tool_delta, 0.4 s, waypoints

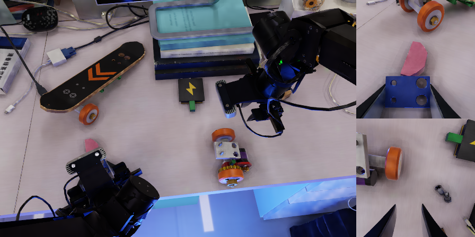R 156 524 316, -21 98 3, -25 -8 97, 31. L -182 594 201, -44 50 75, 87 1 50, 54. Camera 605, 0 87 49, 100 0 0

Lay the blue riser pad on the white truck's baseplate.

R482538498493507472499 L500500500500500500459
